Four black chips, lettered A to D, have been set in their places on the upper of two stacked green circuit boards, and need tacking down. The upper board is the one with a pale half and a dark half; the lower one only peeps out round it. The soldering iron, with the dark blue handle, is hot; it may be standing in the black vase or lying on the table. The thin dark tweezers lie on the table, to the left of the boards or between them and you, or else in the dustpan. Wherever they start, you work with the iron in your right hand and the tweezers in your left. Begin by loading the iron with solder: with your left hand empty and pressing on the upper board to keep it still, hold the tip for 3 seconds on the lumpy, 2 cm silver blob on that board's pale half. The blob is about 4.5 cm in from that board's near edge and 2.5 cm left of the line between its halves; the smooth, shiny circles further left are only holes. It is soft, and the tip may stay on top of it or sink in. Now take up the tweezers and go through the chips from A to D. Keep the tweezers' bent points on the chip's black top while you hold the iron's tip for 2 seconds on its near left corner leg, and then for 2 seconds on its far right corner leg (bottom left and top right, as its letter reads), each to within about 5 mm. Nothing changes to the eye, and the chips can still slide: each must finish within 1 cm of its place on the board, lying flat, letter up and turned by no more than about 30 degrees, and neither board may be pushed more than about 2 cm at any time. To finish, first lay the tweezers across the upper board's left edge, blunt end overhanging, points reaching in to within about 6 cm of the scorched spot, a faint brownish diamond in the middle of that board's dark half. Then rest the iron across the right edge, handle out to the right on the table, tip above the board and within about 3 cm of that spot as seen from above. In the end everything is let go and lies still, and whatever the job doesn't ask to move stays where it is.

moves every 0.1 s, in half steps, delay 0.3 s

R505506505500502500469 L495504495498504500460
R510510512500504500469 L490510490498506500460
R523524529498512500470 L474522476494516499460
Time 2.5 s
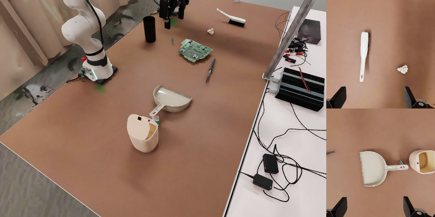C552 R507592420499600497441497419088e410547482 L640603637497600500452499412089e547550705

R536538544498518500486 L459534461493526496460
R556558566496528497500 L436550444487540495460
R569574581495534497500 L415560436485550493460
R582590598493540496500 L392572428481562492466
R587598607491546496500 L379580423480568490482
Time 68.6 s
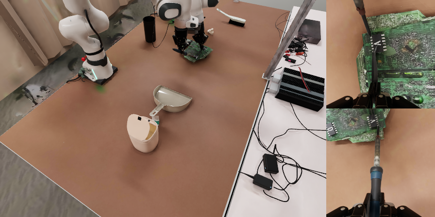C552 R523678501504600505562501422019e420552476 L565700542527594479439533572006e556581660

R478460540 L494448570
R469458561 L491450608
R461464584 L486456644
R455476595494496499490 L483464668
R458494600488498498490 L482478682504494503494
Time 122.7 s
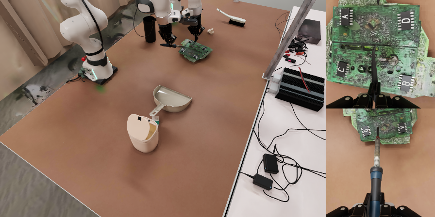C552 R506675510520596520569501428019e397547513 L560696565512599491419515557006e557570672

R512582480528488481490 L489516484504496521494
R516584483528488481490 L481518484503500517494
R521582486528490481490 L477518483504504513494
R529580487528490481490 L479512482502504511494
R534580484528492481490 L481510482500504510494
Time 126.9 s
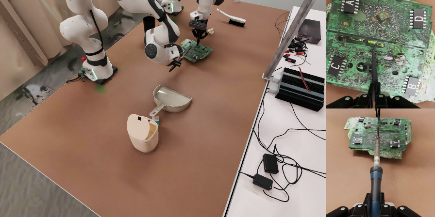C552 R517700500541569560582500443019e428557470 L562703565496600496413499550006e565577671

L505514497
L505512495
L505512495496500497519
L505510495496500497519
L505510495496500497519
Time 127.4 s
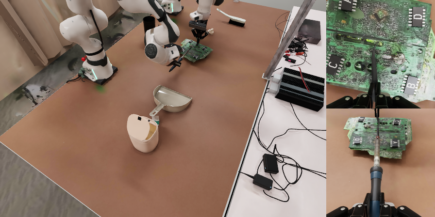C552 R517700500541569560582500443019e428557470 L561703566496600496413498550006e566577671

L504510493496500497508
L503508495
L501506494
L499504494
L499502496
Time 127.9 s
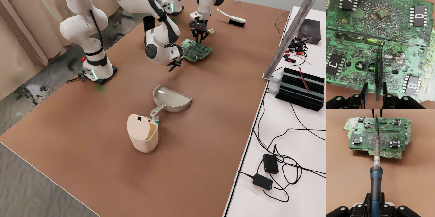C552 R517700500541569560582500443019e428557470 L562704566496600495413499550025e566577671

L499500496
hold
hold
hold
hold
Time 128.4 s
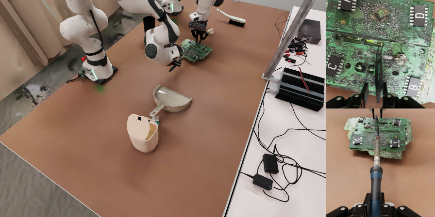C552 R517700500541569560582500443019e428557470 L562705566497600495414500551025e565577671

hold
hold
hold
hold
hold
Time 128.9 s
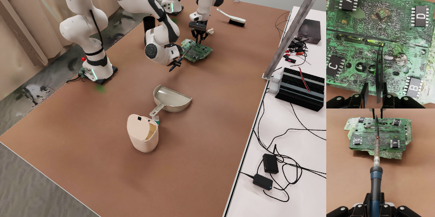C552 R517700500541568560582500443019e428557470 L562705565497600495413500550025e565577671

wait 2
R502506502 L500494502
R503512505 L500484502
R504526509 L502458502
R507538514 L501434506
R509548516 L513404525
R514554513 L525380550
R515554509 L540366573504502503540
R513550505 L551364594504504503540
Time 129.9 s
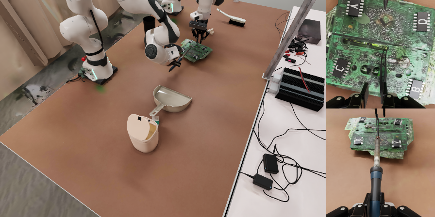C552 R517702502541568561582502443019e430559468 L563698563498600493413501549025e565574674

R512544500 L545384601506504501540
R511538498 L535404599506504499540
R509534498 L516434583506506499536
R509530498 L501456566504506501523
R507526497 L492476551504506503510
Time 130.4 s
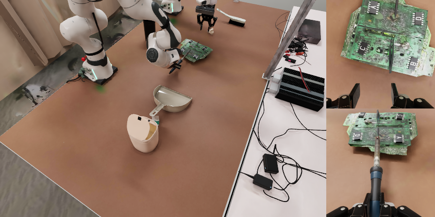C552 R517707503541568561582502443019e434562465 L573678570497600492412501548066e562565683

R507522497 L487488542505506503500
R507518497 L489494536504506503500
R506516499 L487494532503506505500
R504516499 L490492531503506505500
R504514501 L490492529504506503500
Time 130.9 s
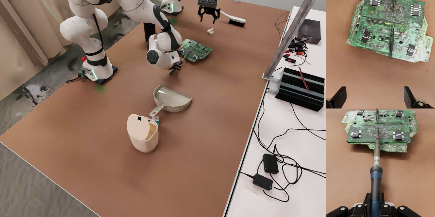C552 R518709503541568561582502443019e436564463 L574673575498600493412502548088e558560689

R502512500 L495492527
R502506500 L496492522
L495494513
L497496505
hold
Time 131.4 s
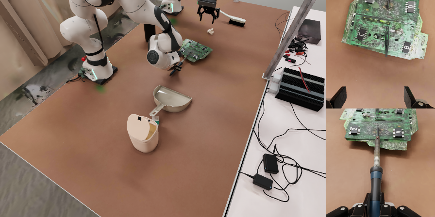C552 R518712503541568560582500443019e437566463 L573672578497600495413500550088e557559690

L501502496
L501502494
L501502494
L501502494
L501502494
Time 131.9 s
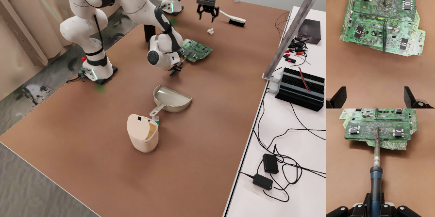C552 R518712503541568560582500443019e437566462 L573672579498600495413500550088e556557691

L501502494
L501502494
L501502494
R500498500500500500524 L501502494
R500498500500500500524 L501502494
R500498500500500500524 L501502494
R500498500500500500515 L501502494
L501504494
L499502496
hold
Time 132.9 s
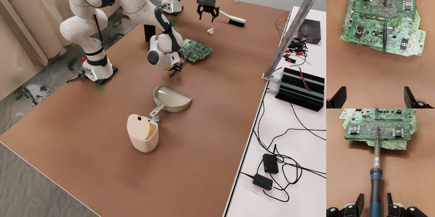C552 R519712503541568560582500443043e437566462 L573672579497600495413500550088e556558691

hold
hold
hold
hold
hold
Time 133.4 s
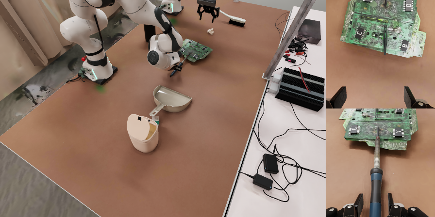C552 R519711503541568560582500443043e437566463 L573672578496600495413500550088e557558690

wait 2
R496490499
R496482497 L504500503
R493458495 L504500503
R489436496 L504500503
R484404499 L504500503
R475380503
R472362507499496504500
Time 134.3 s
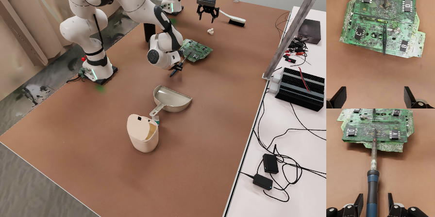C552 R521706502544568559581499441043e432561467 L573672578496600495413500550088e557558690

R470356508499494506500
R467372510497494505540
R467390510497494505540
R466426507499496506540
R469452504499496506532
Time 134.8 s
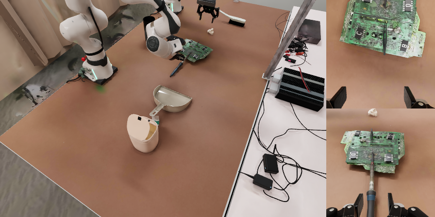C552 R522684502544567560581499441043e421552479 L573672578496600495413500550088e557558690

R473480503501496506518
R477494502501494506505
R479500502503494507500
R483502503503494507500
R483500503503494507500
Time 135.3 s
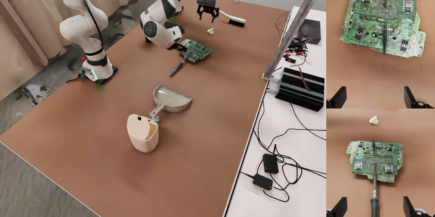C552 R520674503545568558581497441088e411547491 L573672578497600495413500550088e557558690

R485500503503494505500
R489500502
R492500500
R496500499
hold
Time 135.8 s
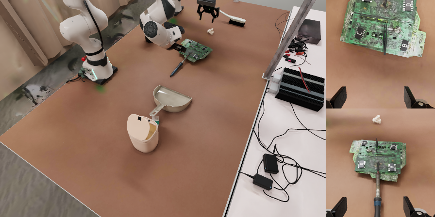C552 R519674503542568560582500443088e411547491 L573672578497600495414500550088e557558690

hold
hold
hold
hold
hold
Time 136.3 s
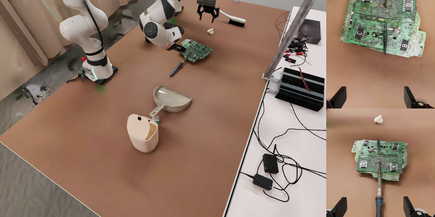C552 R518674503541568560582500443088e411547491 L573672579497600495414500550088e557558690

hold
hold
hold
hold
hold
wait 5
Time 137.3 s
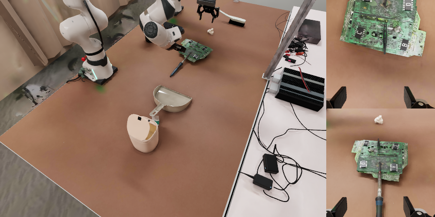C552 R518674503541568560583500444088e411547491 L573672579497600495414500550088e556558690

done
